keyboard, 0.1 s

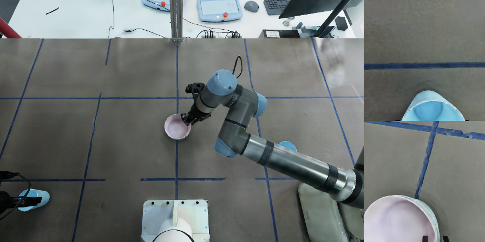R 38 722 259, -27 96 -7, 93 28 25, 20. L -576 712 -56, 0 100 0, 100 0 -1, 76. Camera 786, 0 94 35, 100 0 0

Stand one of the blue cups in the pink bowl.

R> r6 z40 L> a1 r4 x40
